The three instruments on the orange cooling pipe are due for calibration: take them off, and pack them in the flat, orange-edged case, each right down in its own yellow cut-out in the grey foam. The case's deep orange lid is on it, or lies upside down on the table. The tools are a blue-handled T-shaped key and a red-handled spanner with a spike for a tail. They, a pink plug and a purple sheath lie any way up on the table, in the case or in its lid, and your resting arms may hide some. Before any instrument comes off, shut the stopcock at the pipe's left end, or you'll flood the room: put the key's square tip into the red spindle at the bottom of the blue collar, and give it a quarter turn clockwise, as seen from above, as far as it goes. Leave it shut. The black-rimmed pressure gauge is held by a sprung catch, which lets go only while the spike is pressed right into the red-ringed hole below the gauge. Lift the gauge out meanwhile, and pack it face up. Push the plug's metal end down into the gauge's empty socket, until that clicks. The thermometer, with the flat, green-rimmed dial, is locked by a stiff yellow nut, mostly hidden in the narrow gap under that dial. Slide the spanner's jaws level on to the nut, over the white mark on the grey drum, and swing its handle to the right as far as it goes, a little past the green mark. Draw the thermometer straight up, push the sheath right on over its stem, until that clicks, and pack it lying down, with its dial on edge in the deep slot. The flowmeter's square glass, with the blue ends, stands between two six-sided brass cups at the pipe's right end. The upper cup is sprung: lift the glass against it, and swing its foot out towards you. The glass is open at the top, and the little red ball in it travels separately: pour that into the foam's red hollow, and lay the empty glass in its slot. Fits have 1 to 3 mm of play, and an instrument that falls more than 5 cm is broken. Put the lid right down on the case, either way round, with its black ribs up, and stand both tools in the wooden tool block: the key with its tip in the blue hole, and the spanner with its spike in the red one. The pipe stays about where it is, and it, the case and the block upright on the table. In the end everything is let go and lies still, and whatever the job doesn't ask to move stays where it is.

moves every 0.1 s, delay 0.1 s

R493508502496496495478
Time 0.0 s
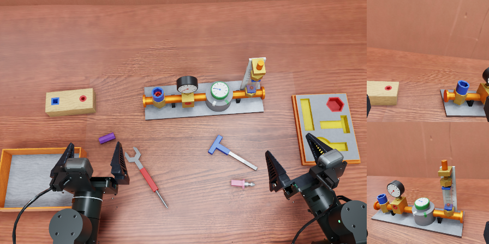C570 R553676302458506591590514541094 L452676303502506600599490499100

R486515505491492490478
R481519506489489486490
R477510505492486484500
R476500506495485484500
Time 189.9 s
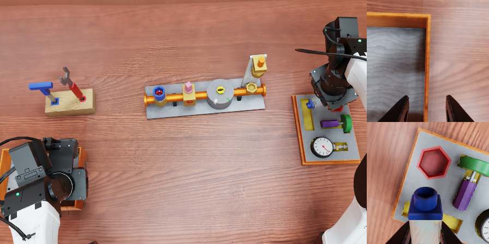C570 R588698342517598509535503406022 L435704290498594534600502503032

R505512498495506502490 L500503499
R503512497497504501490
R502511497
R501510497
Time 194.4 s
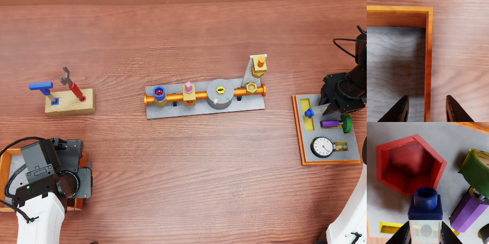C570 R590712340473596489530498405022 L434712292496594533600503502032

R496494508503500503490
R497496503
R498498501
hold
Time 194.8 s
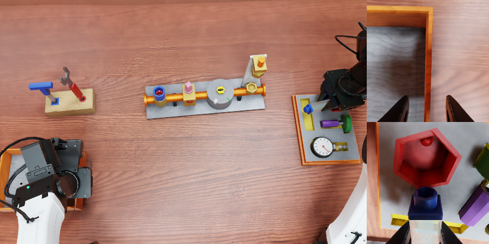C570 R589711342470595491530501405022 L434712292496594533600503502032

hold
hold
hold
hold
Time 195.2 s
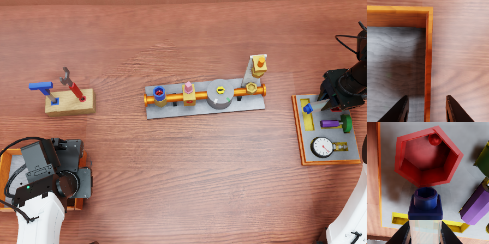C570 R589711342470595491530501405022 L434712292496594533600503502032

hold
hold
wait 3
R498499499501492499490 L500499500500500500468
R496498499502484497490 L500499500500500500468
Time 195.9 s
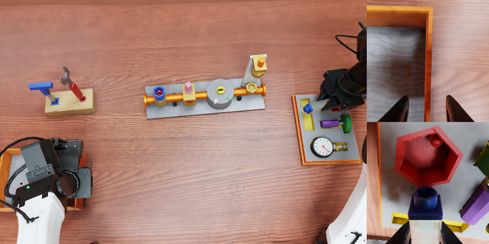C570 R588711341470595491531501405022 L434712292496594533600503502011

R496497499504478496490 L500499500500500500489
R494497499504474496490
R493496498505472495490
R495496499505471495490
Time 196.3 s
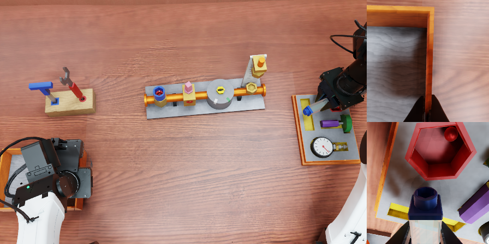C570 R586710341473596488551503414022 L434712292496594533600503502004

R496495498505471495490
R496494498506471495490
R497493499506471494490
R496491498506471494490
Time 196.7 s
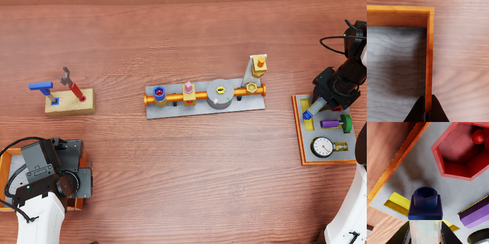C570 R585710340479597485572505431022 L434712292496594533600503502004

R496490498506471494490
R496489497507471495490
R496487496507471495490
R496487495507471494490
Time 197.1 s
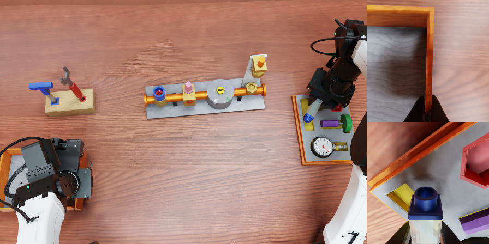C570 R583710340486598484588505453022 L434713292496594533600503502004

R496488495507471494490
R496489495506471494490
R496490494505471494490
R496490495505471494490
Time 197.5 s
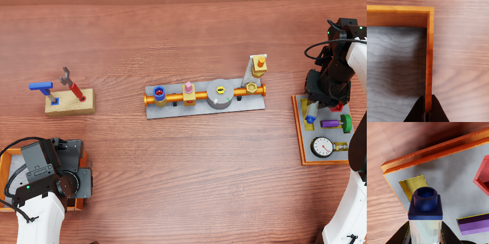C570 R581708340493599487598504479022 L434712292496595532600503502004

R497496495505475495490
R498501495505480496490
R499502494503486497490
R499501493501491497490
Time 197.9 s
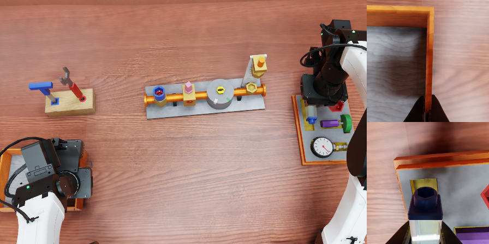C570 R581710339497599490600502499022 L434712292496595532600503502004

R498500495501495497490
R498502495501497498490
R498502494501497498490
R498504494501498498490
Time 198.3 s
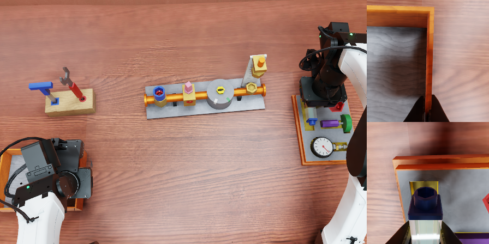C570 R581712339498600491600502502022 L434712292496595532600503502004

R498504494
R498502494
R498500494
R498499494
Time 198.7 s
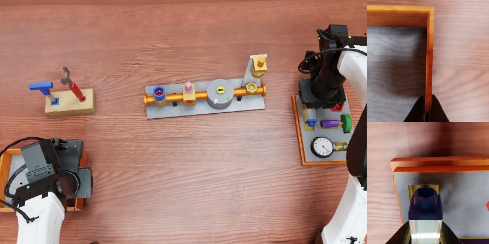C570 R581713339498600491600502502022 L434712292496595532600503502004

R498499494
R498499494
R498499494
R498496496
R499494499
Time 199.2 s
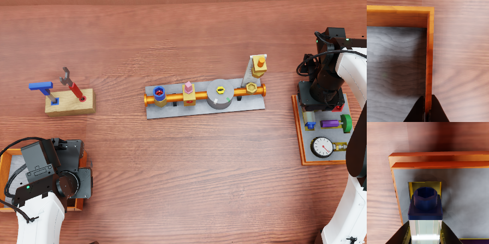C570 R580714337499599489600501503022 L434712292496595532600503502004

R500494501
R501497501
hold
hold
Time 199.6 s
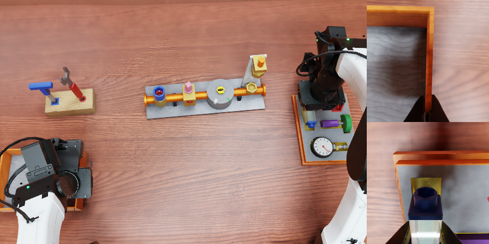C570 R580712338500600492600500503022 L434712292496595532600503502004

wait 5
R500502499 L500495500
R500503499 L500491499
R500503499 L500485500
R500503500 L499483502
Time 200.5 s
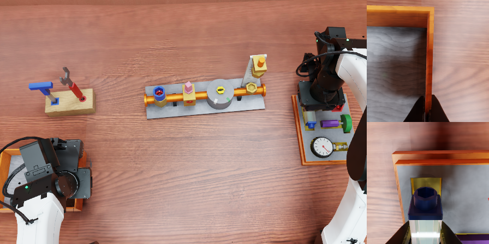C570 R580713338500600491600500503022 L434710291497595532600503502004

R500503500 L499485502
R500503499 L499488502
R500503499 L500491500
R500503499 L500495500
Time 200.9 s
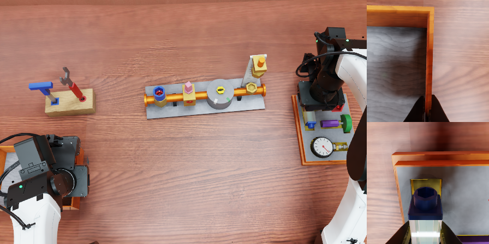C570 R580713338500600492600500503022 L434705292496595532600503502004

R500504499 L500498501
R500505499
R500505499
R500506499
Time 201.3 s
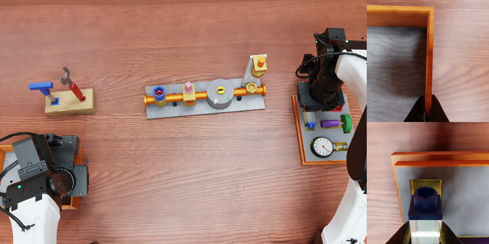C570 R580714338500600492600500503022 L434704292496594533600503502004

R500507500
R500508500
R500509500
R500509499
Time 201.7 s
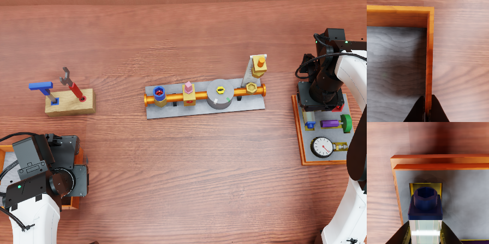C570 R580714339500600493600500503022 L434704292496594533600503503004

R500509498
R500508497497500500490
R500508497497500500490
R500508498
R500508498
R500508498
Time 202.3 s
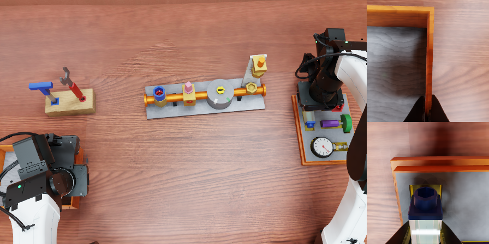C570 R580714338500600493600500503022 L434704292496594533600503502004

R500507498
R500503499
hold
hold
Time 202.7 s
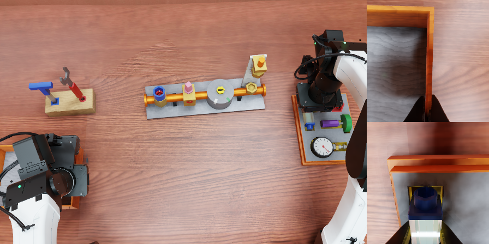C570 R580716338500600491600500503022 L434704292496594533600503502004

hold
hold
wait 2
R500499501501500500518 L511493503495496495496
R500499501501500500518 L522486506490493490496
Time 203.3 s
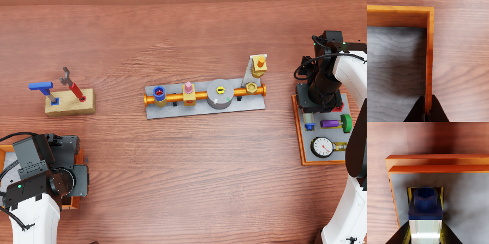C570 R580716338500600491600500503031 L437703292499596528600500502004

R500499501500500500514 L528481510487489487496
L529480511487486486496
R500496501 L531480510487485485496
R500493502 L533481509486484485496
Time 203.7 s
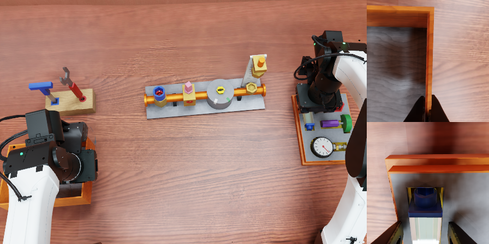C570 R580716338500600491600500503038 L445696296509598515599490511004

R500488503 L534481509485484484497
R501484506 L534482508484484484497
R501479507503500500500 L535482507484484483496
R500476508504500500500 L536482506483484483496
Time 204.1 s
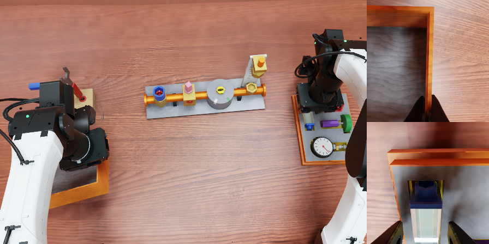C570 R580714337500599488600500503038 L456688301524597500593477527004

R496472504506498502500 L537482506483484483496
R493468502509495503500 L538483506483484482496
R484467494514490506500 L538486505482484482496
R476469485517486509500 L539487504481485481496
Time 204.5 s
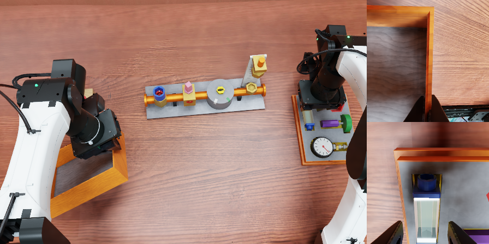C570 R580709337500600493600500507038 L465683304536593492586470541004

R470475477517483511500 L540490504480485481496
R467480474516481512500 L540491504480485481496
R466483473516480513500 L540494504479484480497
R466483474517480513500 L541495503478484480496
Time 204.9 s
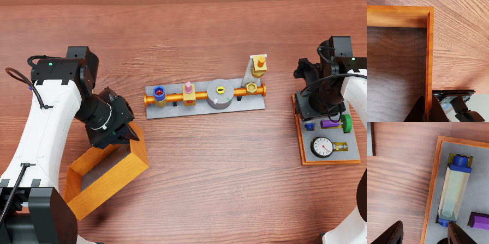C570 R572703330491599510597506524038 L475681308551584483576465555004

R466483474517480513500 L541496503477484479496
R465482474517479513500 L542496504477484479496
R465483473516479513500 L542496505477484479496
R464483473516479514500 L542496506477484478496
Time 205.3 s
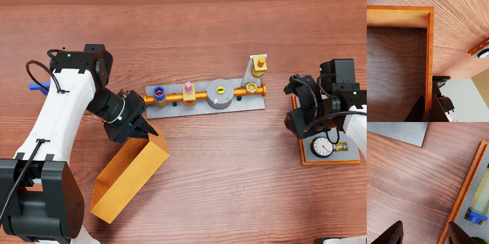C570 R563699322478594525589509544038 L486682311566572477563464568004

R464484473516479514500 L542495506476484478496
R464484473517479514500 L541494506475483478496
R464484472517479514500 L541493505473483477496
R464484471516479513500 L540493503471484477496
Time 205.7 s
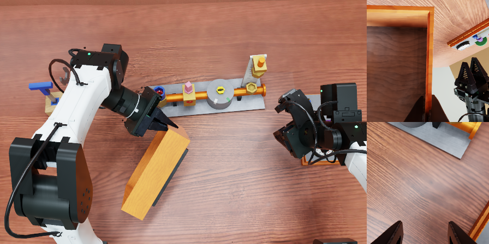C570 R555695314462586535578509562038 L497683317579558478549463579004

R464484471516478513500 L539495499468484477497
R465485471516478513500 L538496498467485477496
R465485470516479514500 L526493493469488481496
R465485469516479514500 L514491487471492486496
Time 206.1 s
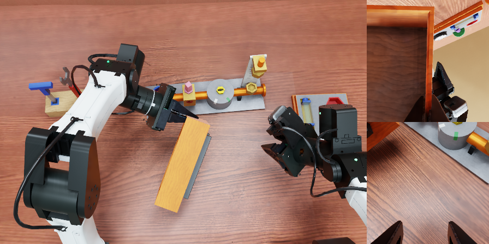C570 R546691306447574541563503577038 L508684321589542482534465587004

R465485468516479514500 L506492487476495490497
R466486468515479513500 L503493489482497491497
R467486468514479513500 L503494490486498491496
R468487468514479512500 L503495490487498491497
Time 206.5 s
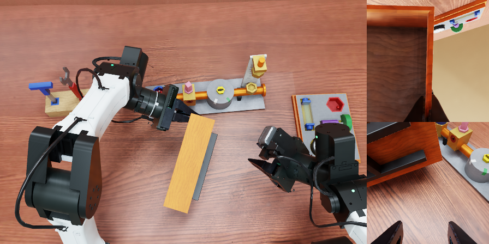C570 R536687298431559541547493588038 L509684320591537481530474592004

R477492475509484509500 L502495491488498492497
R480493476507486509500 L502494494492498493497
R481494478508487508500 L502494497495499495496
R481493476508486508500 L501495499498499496497
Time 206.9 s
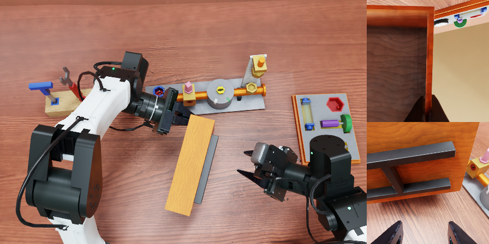C570 R530684293421549538535485593038 L510683318593531479528482594004

R486496481505489506500 L500496501
R487500486502492505500 L500498501
R487502490501494504500
R488504491500495503500
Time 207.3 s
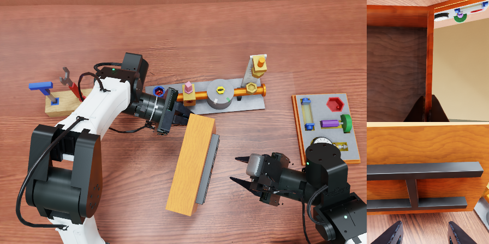C570 R525682290416542534527479594038 L510682318594528479527482595004

R490507493498497503500
R493508494498498502500
R494509496497500501500
R494509497496500501500
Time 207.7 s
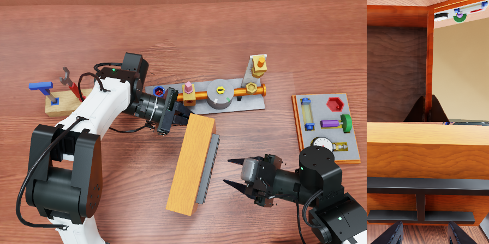C570 R522682289414540531524477594038 L510683318594528479527482595004

R495509498496501501500
R498508498496501501500
R500507497497501500500
R500506496
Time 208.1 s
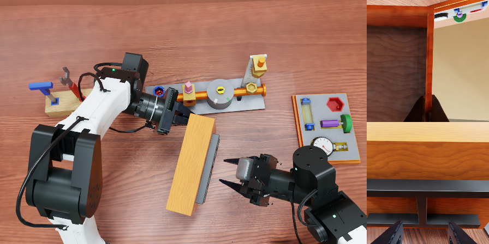C570 R521683289414541532525478594038 L510683318594528479527482595004

R500505496
R501505496
R501505496
R500503497
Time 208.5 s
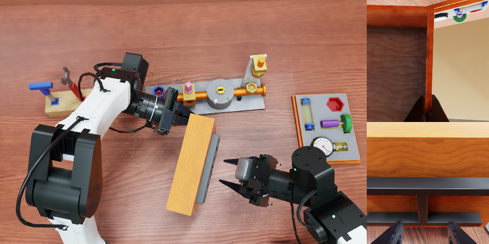C570 R521685289415542531525480595038 L510683318594528479527482595004

R500500498
R500498498
R500499498
hold
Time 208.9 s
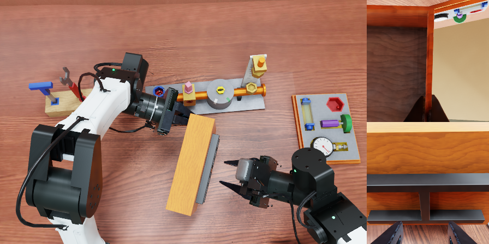C570 R521685289415541532525480595038 L510683318593529479527482595004

hold
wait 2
R494502501500499501500
R490505503501499502500
R487510504
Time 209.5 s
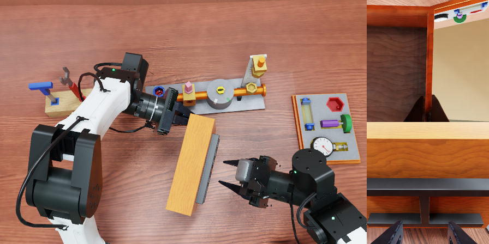C570 R519683289413537531524477594038 L510683318593529479527482595004

R489515505497501500500
R493512506498503499500
R496511506498503498500
R496509506498503498500
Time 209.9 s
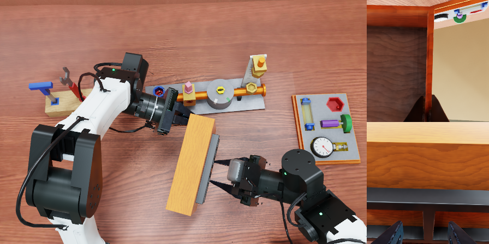C570 R515686289412536529523478595038 L510683318593529479527482595004

R495509507498503498500
R495508506499503498500
R495507506499503498500
R495507507499503498500
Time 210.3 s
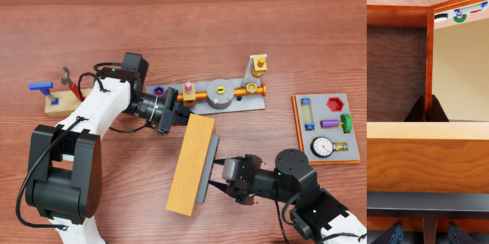C570 R513687290412537529523479595038 L510683318593529479527481594004

R497507506499504498500
R499505506499504498500
R501503505499503499500
R502503505499503499500
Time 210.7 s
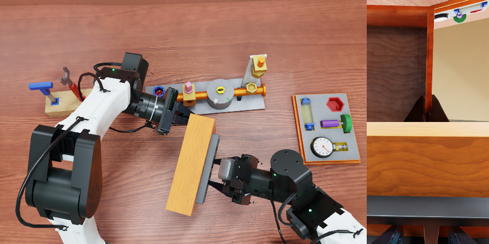C570 R512688290412537530523479595038 L510683318593529479527481594004

R501503505
R501503505
R502503504
R501501503
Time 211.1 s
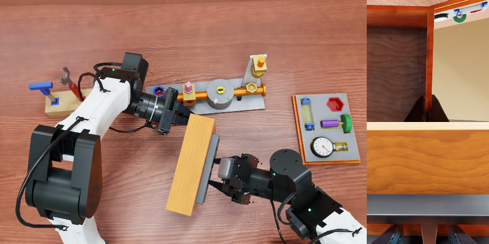C570 R512689291413538530524480595038 L510683318593529479527481594004

R501500502
hold
hold
hold
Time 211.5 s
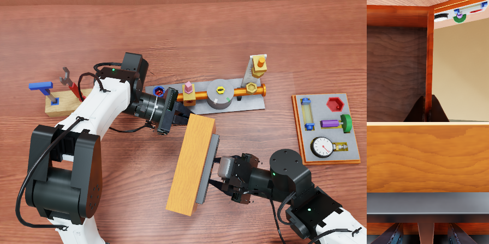C570 R512689291413538531525480595038 L510683318593529479527481594004

R500500501500500500462
R500500501500500500462
R500499501500500500488
R500499500500500500492
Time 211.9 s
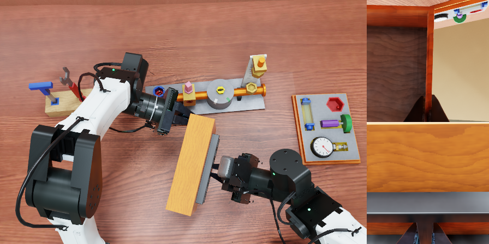C570 R512689291413538531525480595010 L510683318593529479527481594004

R500499500500500500492
R500499500501500500492
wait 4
L500500500500500500516
L500500500500500500516
L500501500500501501511
R498496500 L499505500
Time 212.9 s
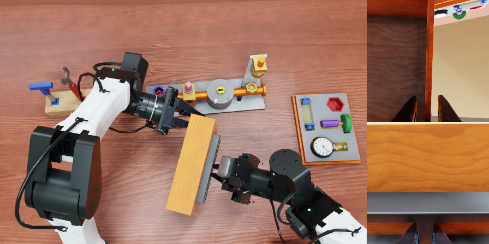C570 R513690292414539532526480594010 L510681317594526479526484595018

R498496499 L499506501502501502500
R498496499 L499506503504501502500
R498496499 L494505504503501502500
R498496499 L488503505502500502500
